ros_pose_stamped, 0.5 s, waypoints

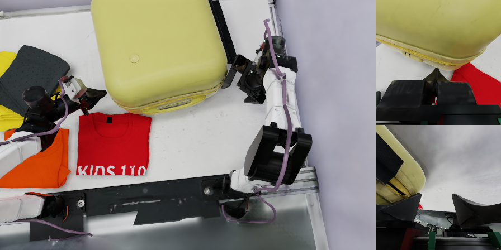R 324 -349 92, 23 22 -95, -49 -81 -31, 88. L 358 98 113, 50 -83 -26, -86 -52 1, 0. Camera 66 -159 885, 20 -2 -98, -10 -100 0
right_pose: {position: {x: 0.3242, y: -0.3489, z: 0.0917}, orientation: {x: -0.948, y: 0.272, z: -0.081, w: 0.141}}
right_gripper: {position: 0.0882}
left_pose: {position: {x: 0.3576, y: 0.0979, z: 0.1130}, orientation: {x: 0.693, y: -0.386, z: 0.528, w: 0.305}}
left_gripper: {position: 0.0000}

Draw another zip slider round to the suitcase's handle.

right_pose: {position: {x: 0.3198, y: -0.3466, z: 0.0928}, orientation: {x: -0.945, y: 0.282, z: -0.082, w: 0.143}}
right_gripper: {position: 0.0884}
